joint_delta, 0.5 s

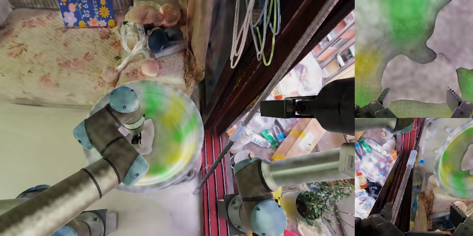R joints 2 -52 -78 -142 62 93, 257 -257 866, 46 -1 -89, 1 100 -1, 88. L joints 38 -93 121 -119 -91 43, 363 91 440, 0 0 -100, 100 -7 0, 86. Camera 117 -9 1174, 39 -9 -92, -10 -99 5

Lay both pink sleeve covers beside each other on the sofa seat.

L507533526440500507452
